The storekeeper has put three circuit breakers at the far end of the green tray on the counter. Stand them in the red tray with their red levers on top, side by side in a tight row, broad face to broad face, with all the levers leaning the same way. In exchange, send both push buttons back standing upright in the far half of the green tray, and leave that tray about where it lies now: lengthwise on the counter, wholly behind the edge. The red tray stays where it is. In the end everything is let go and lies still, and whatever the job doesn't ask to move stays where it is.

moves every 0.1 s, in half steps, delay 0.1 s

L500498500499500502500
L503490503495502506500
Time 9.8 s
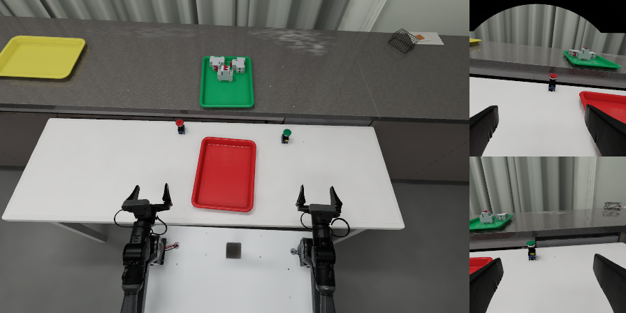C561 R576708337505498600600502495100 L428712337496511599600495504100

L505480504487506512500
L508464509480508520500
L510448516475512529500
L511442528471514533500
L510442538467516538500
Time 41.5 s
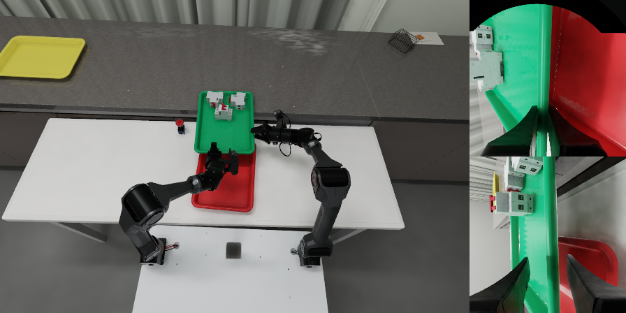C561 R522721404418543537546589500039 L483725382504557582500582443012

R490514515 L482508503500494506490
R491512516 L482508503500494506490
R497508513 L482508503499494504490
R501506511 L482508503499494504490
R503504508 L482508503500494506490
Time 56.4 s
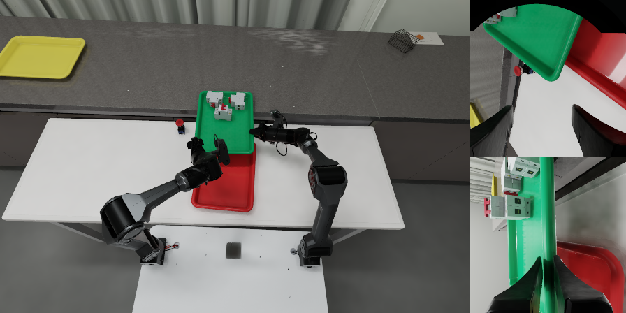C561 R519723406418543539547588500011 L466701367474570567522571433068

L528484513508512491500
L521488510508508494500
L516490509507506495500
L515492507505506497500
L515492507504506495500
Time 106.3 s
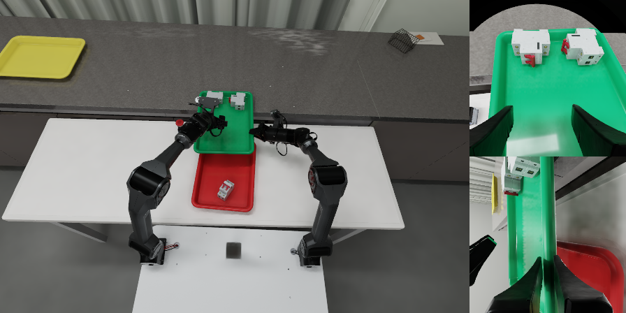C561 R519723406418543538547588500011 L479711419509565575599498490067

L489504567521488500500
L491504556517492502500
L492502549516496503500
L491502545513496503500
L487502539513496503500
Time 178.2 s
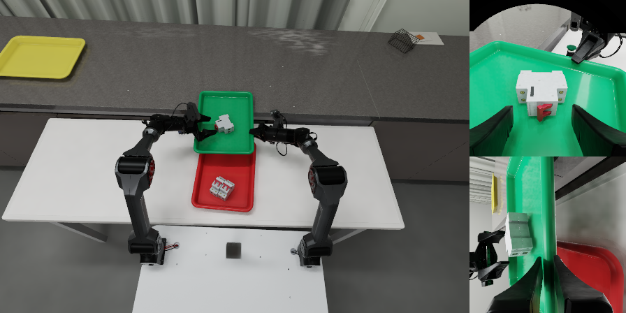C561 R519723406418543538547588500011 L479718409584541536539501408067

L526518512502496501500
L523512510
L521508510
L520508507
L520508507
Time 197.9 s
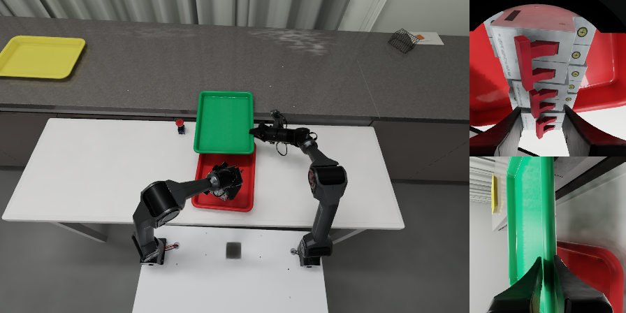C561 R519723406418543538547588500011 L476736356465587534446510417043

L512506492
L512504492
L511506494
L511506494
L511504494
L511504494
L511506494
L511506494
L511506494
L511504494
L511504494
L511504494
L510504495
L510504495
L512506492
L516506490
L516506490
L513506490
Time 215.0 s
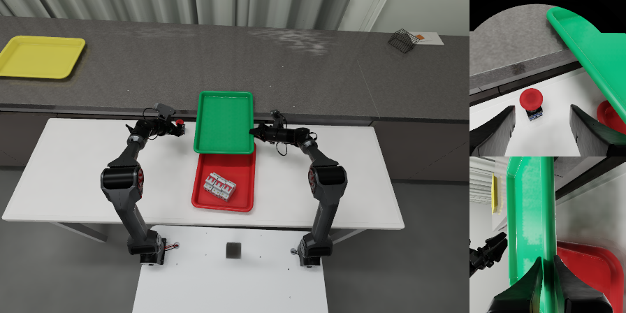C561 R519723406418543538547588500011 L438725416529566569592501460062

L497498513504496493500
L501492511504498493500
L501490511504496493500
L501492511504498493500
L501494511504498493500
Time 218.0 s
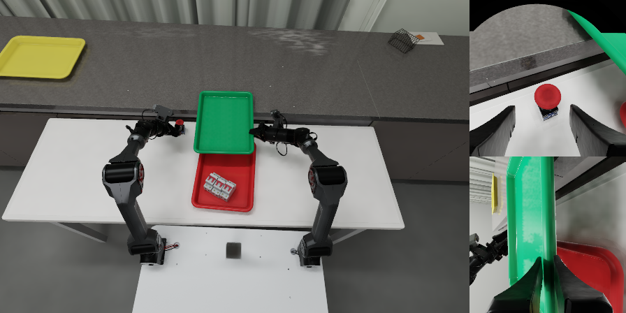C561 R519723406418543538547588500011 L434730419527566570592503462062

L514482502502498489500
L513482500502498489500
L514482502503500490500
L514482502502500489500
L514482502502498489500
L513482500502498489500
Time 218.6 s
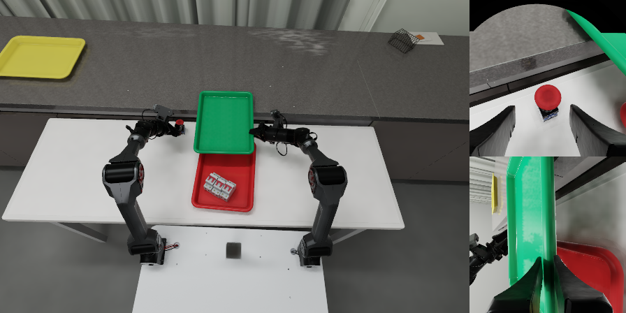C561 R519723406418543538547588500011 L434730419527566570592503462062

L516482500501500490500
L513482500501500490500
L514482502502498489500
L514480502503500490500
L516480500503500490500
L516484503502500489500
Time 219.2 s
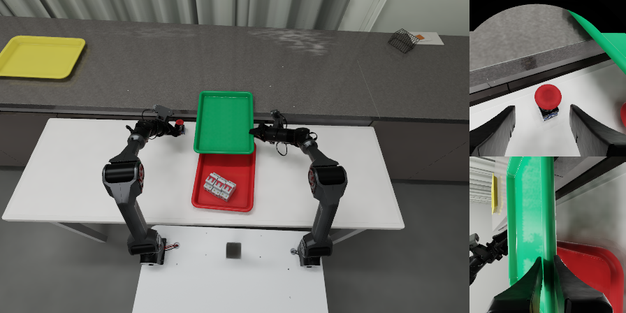C561 R519723406418543538547588500011 L434730419527566570592503462062

L516486506502498489500
L516486506502498489500
L515482505503498490500
L515478505503498490500
L515478505503500490500
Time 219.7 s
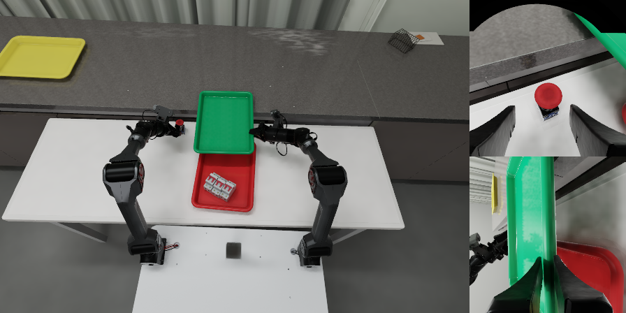C561 R519723406418543538547588500011 L434731420526567570593503462062

L517478504503500490500
L517478504503500490500
L516478503503500490500
L516478503503500490500
L516478503503500490500
L516478503503500490500
L516478503503500490500
L514480502502500491500
L513484500502500494500
L511488499
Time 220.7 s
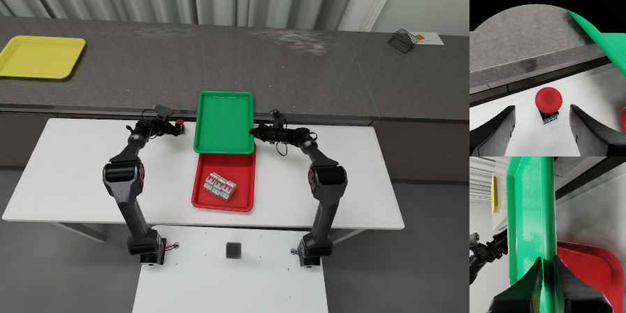C561 R519723406418543538547588500011 L434730420527565571593501464062

L510490498
L510490498
L510490498
L510490498
L510490498
L510490498
L510490498
L510490498
L508490497
L507492498
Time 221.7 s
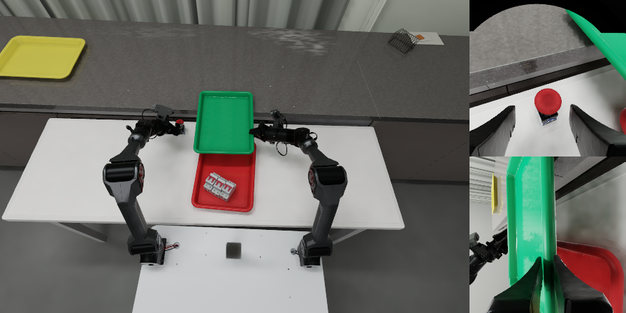C561 R519723406418543538547588500011 L434730421527565571593500464062

L507492498
L507492498
L507492498
L507492498
L505492497
L504494498
L503498497
hold
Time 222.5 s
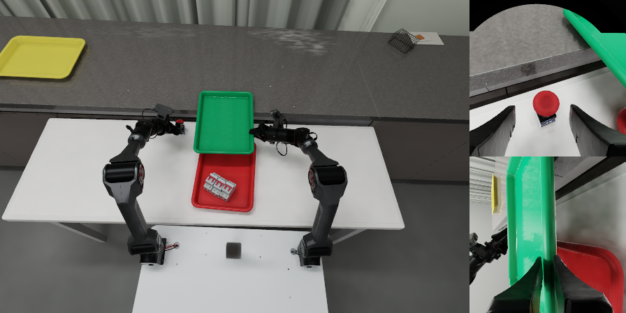C561 R519723406418543538547588500011 L435728421528564571593500464062

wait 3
L510516506
L515528513500502500500
L514530515
L510536516
L504530520
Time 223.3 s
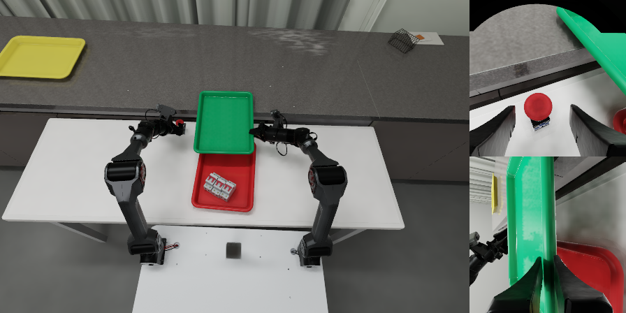C561 R519723406418543538547588500011 L438731421530564571592499461062

L500526521
L498520517
L500520516
L500518516
L501520517
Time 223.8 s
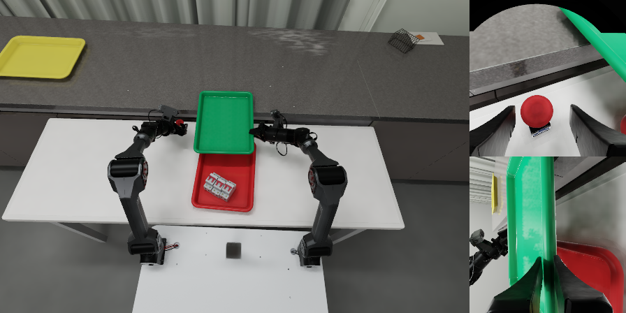C561 R519723406418543538547588500011 L439735424530564571593499462062

L500520518
L498516514
L498512509
L496508507
L496506507
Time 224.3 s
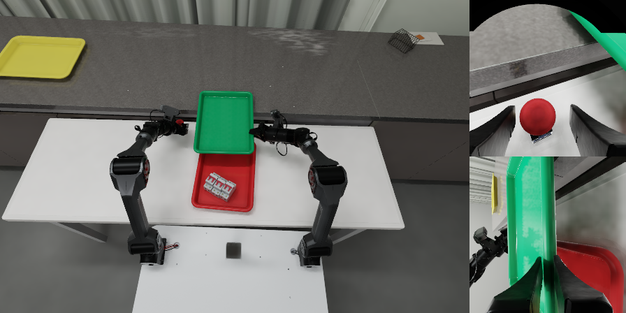C561 R519723406418543538547588500011 L440736426529564571593499462062

L495506506
L496506505
L496506505
L496506505
L496506505
L497506503
L497504503
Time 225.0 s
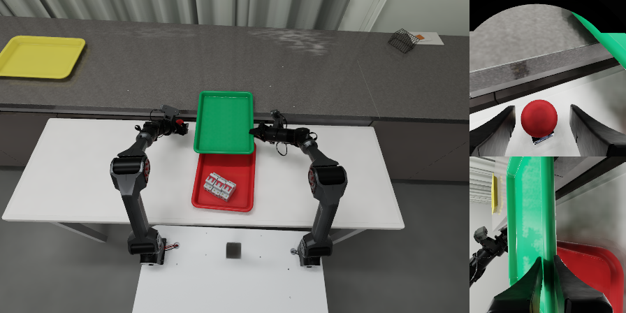C561 R519723406418543538547588500011 L439737426529564571593500463062

hold
hold
hold
hold
L498500499499502502460
L498500499499502502460
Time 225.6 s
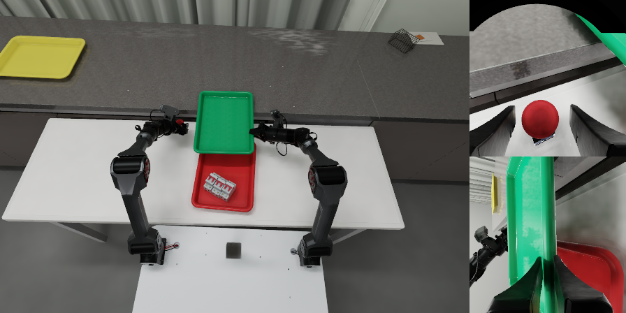C561 R519723406418543538547588500011 L439737427528564571593501462043

L498500499499502502460
L501500498500500500463
L501500498500500500463
L501500498500500500463
hold
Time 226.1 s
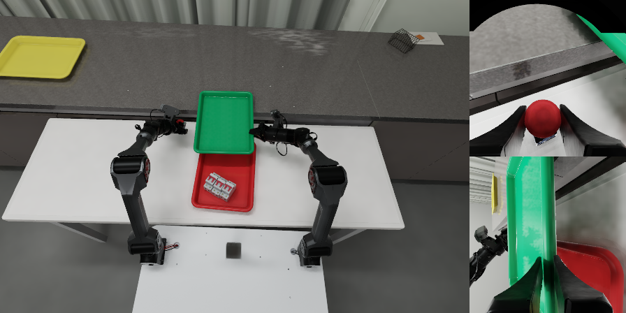C561 R519723406418543538547588500011 L439737427528565571593501462037

hold
L501488498
L501474498
L501458498
L504444498
L513428500504506501490
L520420501503508503490
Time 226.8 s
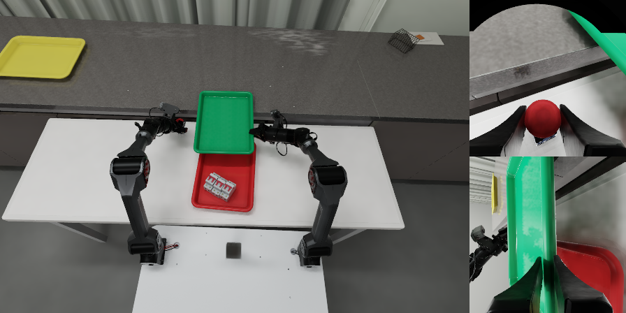C561 R519723406418543538547588500011 L440731427529566570592501461037

L524424500503510505490
L524428500501508508490
L516442500501506508490
L509452502502502507490
L502464504505500504490
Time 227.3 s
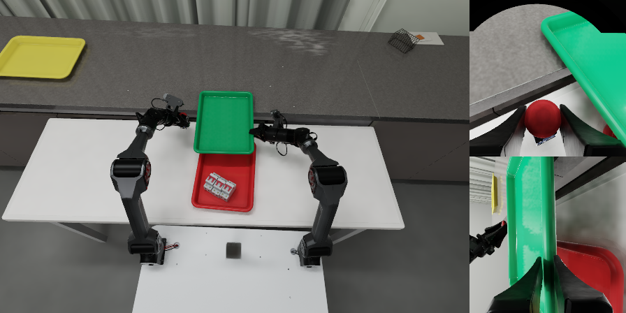C561 R519723406418543538547588500011 L445723426531569565589503454037

L496472507506498502490
L493474508507496501490
L492476509507496501490
L492476509507496501490
L492476509507496501490
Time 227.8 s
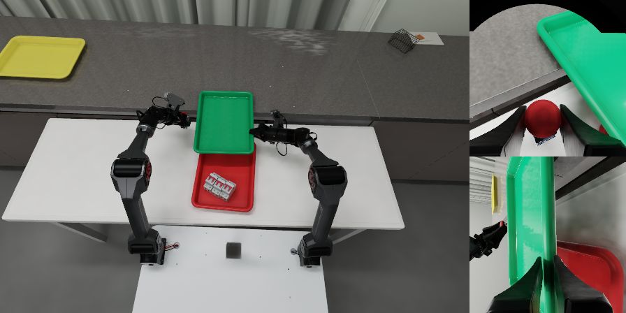C561 R519723406418543538547588500011 L446722426531570565588503453037

L492476509507496501490
L492478509507496501490
L492478509507496501490
L492478509510496501490
L492478509510496501490
L492478509507494501490
L491478508507494501490
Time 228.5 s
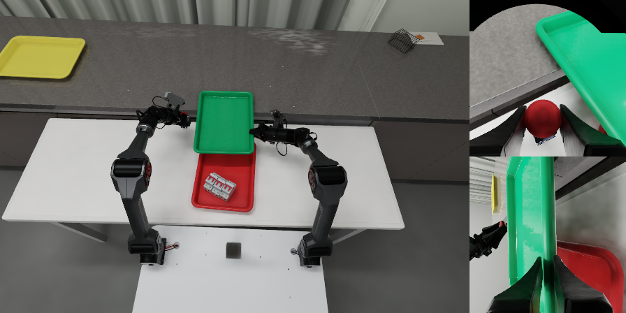C561 R519723406418543538547588500011 L446722426532570564588504453037

L491478508507494501490
L491478511508494499490
L495468509507496504490
L498460509508498507490
L504448511509498511490
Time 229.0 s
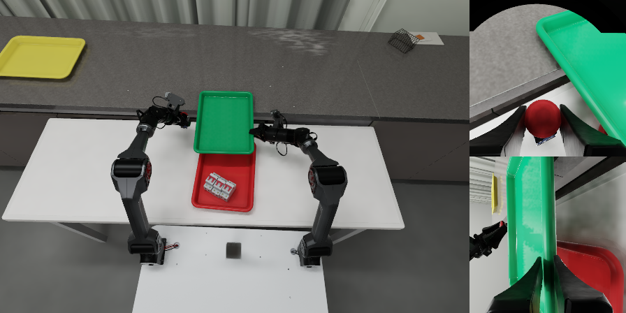C561 R519723406418543538547588500011 L446722426531570564588504453037

L507440514510500513490
L505440515510498513490
L501446514509498511490
L495460512510496506490
L492468512510496503490
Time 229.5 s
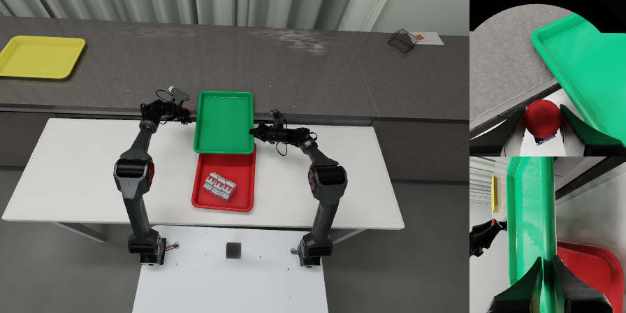C561 R519723406418543538547588500011 L448716426527573563586511450037

L491472513511494502490
L491472513511494502490
L491472513511496502490
L491470513511496502490
L491470513511496502490
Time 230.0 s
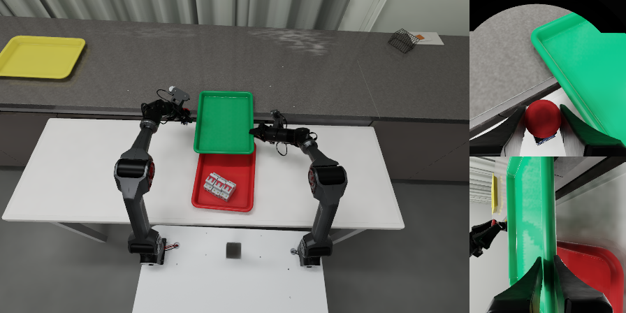C561 R519723406418543538547588500011 L448716426527573563586511450037

L491470513513496500490
L491472513513494500490
L490472515513494500490
L491472513511494499490
L491470513513496500490
L490472515513494500490
L491466516511494502490
L494462516512494505490
L496458517513496506490
L496460517513496506490
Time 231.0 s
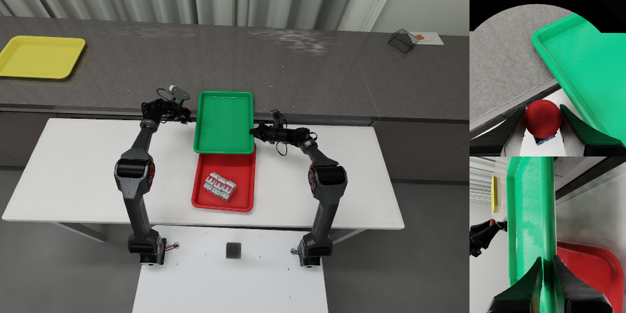C561 R519723406418543538547588500011 L448714426525573563586513451037

L493464518513496503490
L491468516513496503490
L491472516511496502490
L491474516511496502490
L493474515511496502490
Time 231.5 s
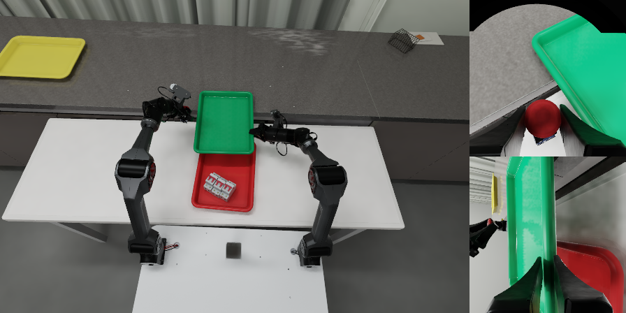C561 R519723406418543538547588500011 L449713427525573563586514450037

L491476516511494502490
L491476516511494502490
L491476516513496500490
L491474516513496500490
L491474516513496500490
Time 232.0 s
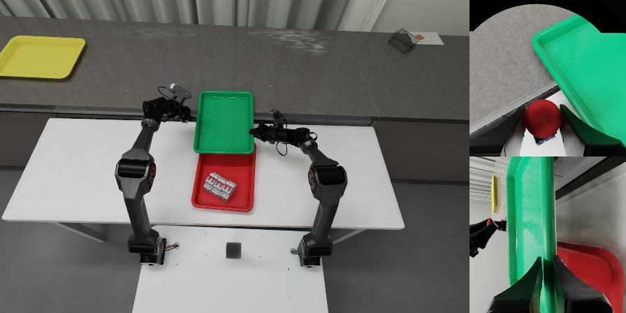C561 R519723406418543538547588500011 L449713427524573563586515450037

L491476516513496500490
L491476516513496500490
L491476516513496500490
L491476516513496500490
L491476516513494500490
L491478513510496501490
L492482509508496499490
L493484508506498500490
L493484508506498500490
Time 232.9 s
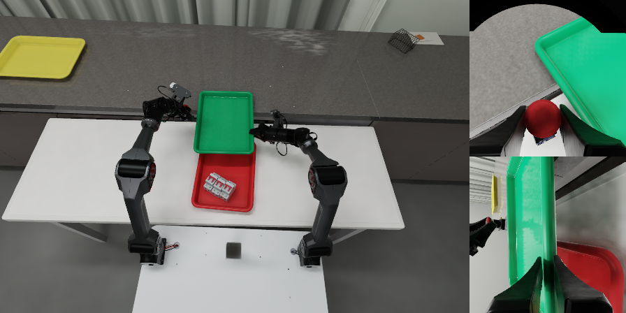C561 R519723406418543538547588500011 L449712428524572565586516451037

L493484508506498500490
L493484508506498500490
L492484506506496500490
L492484506507496501490
L495486506506498500490
L493486505504498501490
L493488505
L493488505
L493488505
L493490505
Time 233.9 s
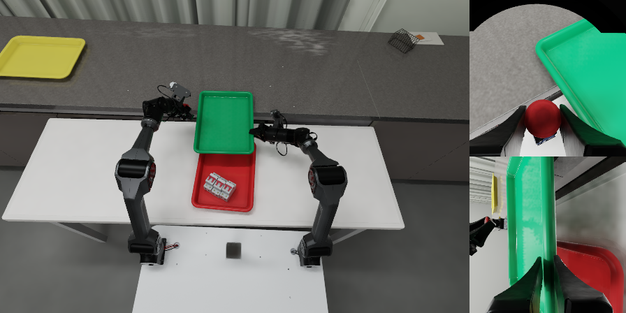C561 R519723406418543538547588500011 L449711428524571566586516452037

L495492503
L493492502
L493494502
L493494502
L493494502
L493494502
L493494502
L495494503
L496494502
L496494502
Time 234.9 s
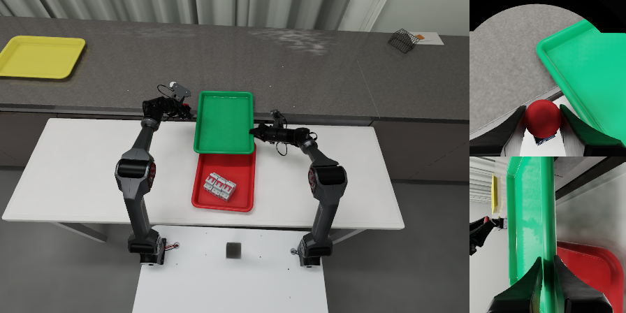C561 R519723406418543538547588500011 L448711428523571566586517452037

L497494503
L499494502
L499494502
L499494502
L497494503
L502482507506498505490
L505470512508498509490
L520450523512498513490
L535434530515496516490
L557446528513494506490
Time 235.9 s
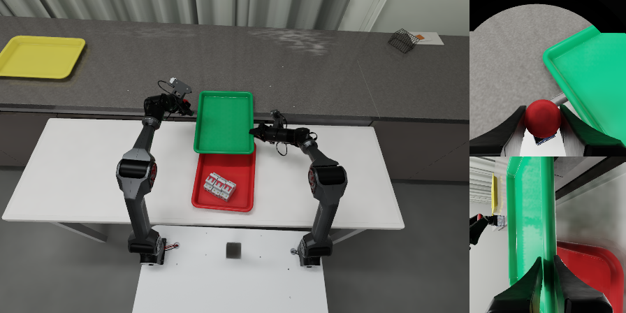C561 R519723406418543538547588500011 L450703432518568572586525455037

L572466527508490497490
L567484523505490491490
L574500519500490484490
L572508514497490479490
L567510511498492477490
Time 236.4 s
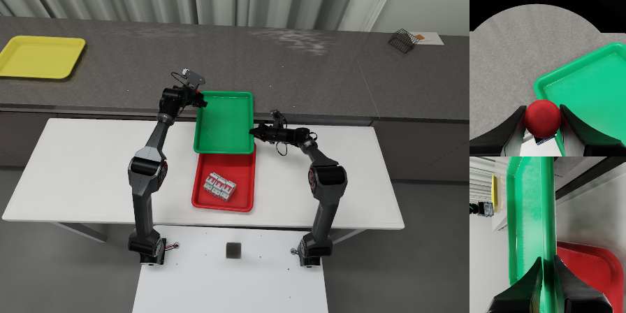C561 R519723406418543538547588500011 L466698436518564574591518462037

L559516508497494479490
L547514506497494485490
L540510508500496487490
L536506507502496489490
L529502509503498490490
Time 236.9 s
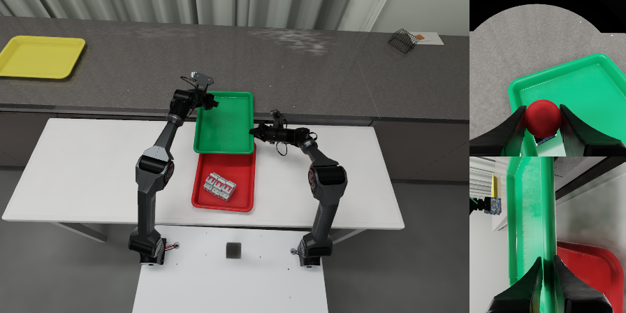C561 R519723406418543538547588500011 L474702435522566572594507465037

L525500508504498493490
L522502508504498493490
L523500507504498493490
L525500508504500493490
L520502507504500493490
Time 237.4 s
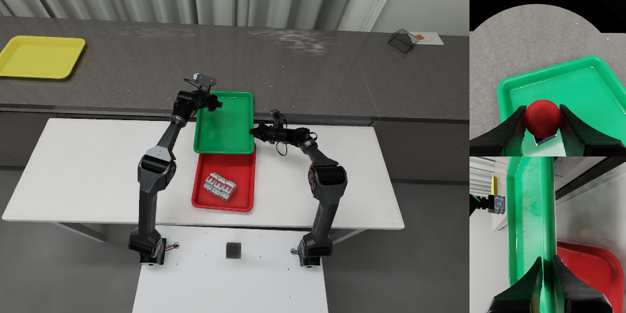C561 R519723406418543538547588500011 L477704436524566572594502467037

L515498507504500495490
L512494508
L508496507
L508494507
L508494507
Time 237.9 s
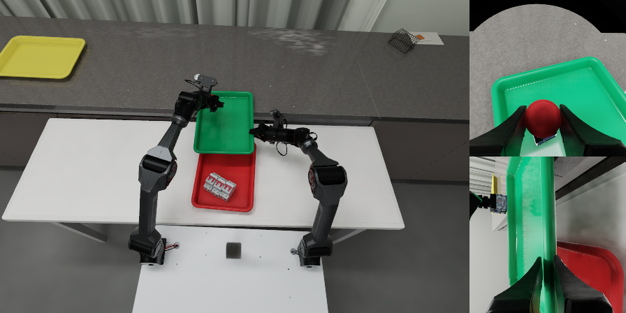C561 R519723406418543538547588500011 L478704436524565572595500468037

L508494507
L508494507
L506494505
L506494505
L506492505
L508494507
L506494505
L506494505
L510506506
L513516506
L515520505
L512522505
L510516506
L509512505506500500490
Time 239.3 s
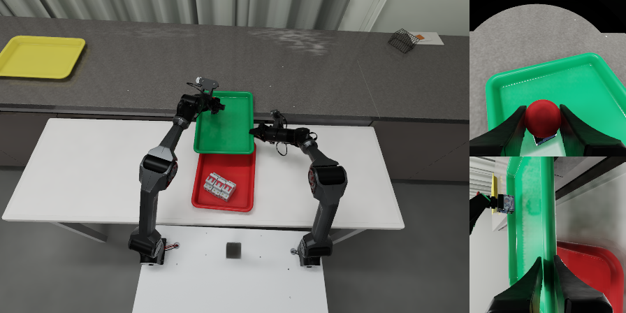C561 R519723406418543538547588500011 L479709436525566571595500467037

L509508505506500500490
L509510505
L506508505507502501490
L506506505507502501490
L506502505506502502490
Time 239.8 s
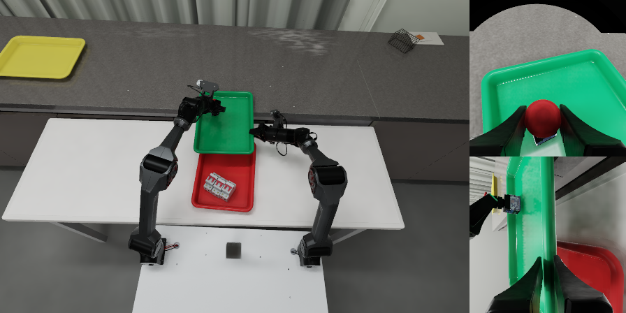C561 R519723406418543538547588500011 L480712436525565572595499468037

L506500502
L504498501
L504498501
L504500501
L504500501
L504500501
L504500501
L504498501
L504498501
hold
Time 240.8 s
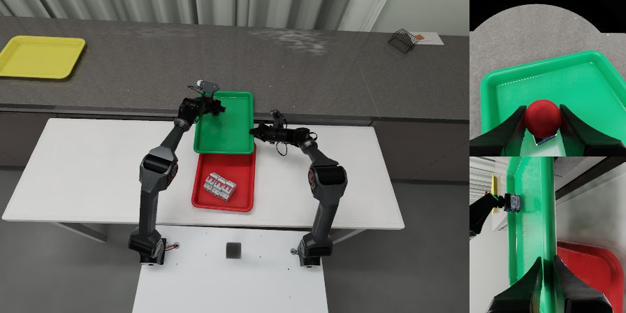C561 R519723406418543538547588500011 L480712436525564572595500468037

hold
hold
hold
hold
hold
hold
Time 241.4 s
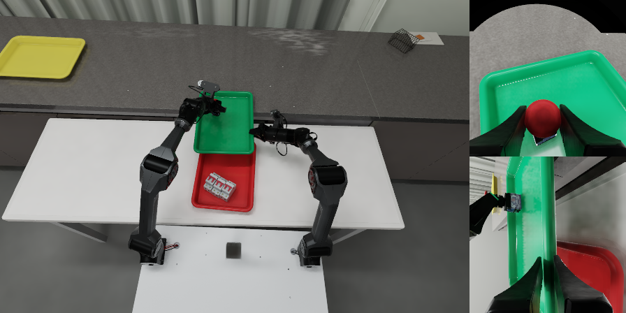C561 R519723406418543538547588500011 L480712436525564573594501467038

L499500502500500500523
L499500502500500500523
L500500500500500500520
hold
hold
hold
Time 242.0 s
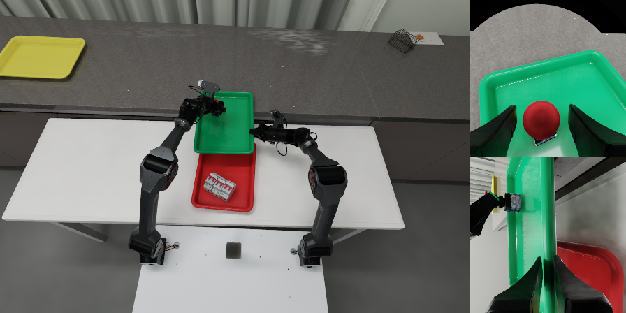C561 R519723406418543538547588500011 L480711436525564573594501467060

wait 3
L493490486
L489480472
L487470460
L487460454
L493464444501504508500
L501476432500510518500
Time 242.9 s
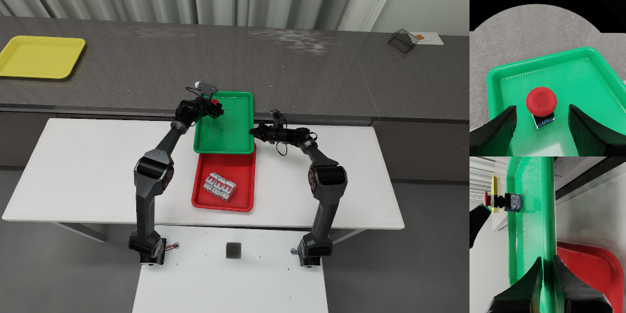C561 R519723406418543538547588500011 L478705427524564573594503466060

L507494421501516530500
L509508416500518537500
L506514441498514527500
L503516450499514528500
L501520453499512528500
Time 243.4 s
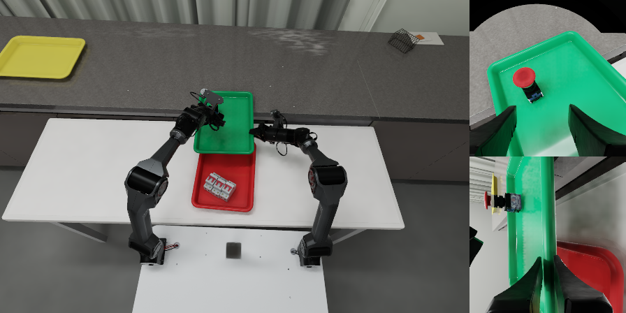C561 R519723406418543538547588500011 L480703415522566572588519456060

L498524453499512528500
L498524459499512526500
L496522468499510523500
L497520473499508520500
L495520478498506517500
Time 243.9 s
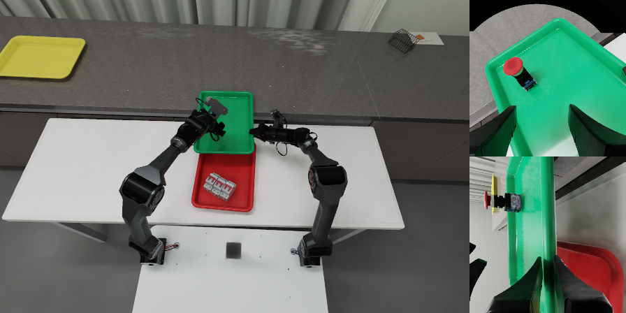C561 R519723406418543538547588500011 L481704406518567572579533449060

L494522482497506516500
L493522484497504516500
L495522485498506517500
L494524482498506517500
L494524489497504513500
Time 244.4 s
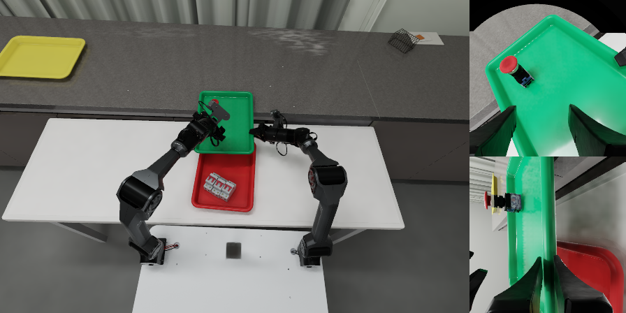C561 R519723406418543538547588500011 L481704402517567572575539446060

L493522496497500510500
L494520500496500507500
L494522500496500507500
L493522502495498506500
L493522502495498506500
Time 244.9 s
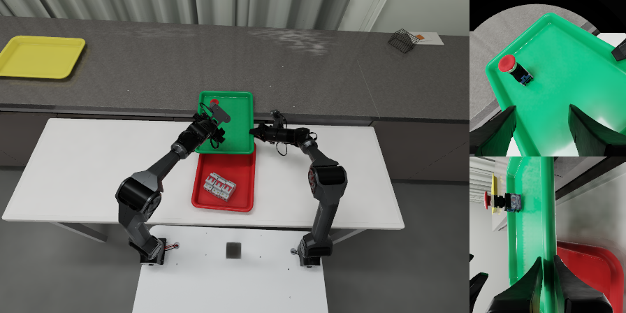C561 R519723406418543538547588500011 L481704402517567572573541446060

L493522502495498506500
L493522502495498506500
L493522502495498506500
L493522502495498506500
L496520502495500506500
L496520502496500505500
L497516500
L497512500
L499512502
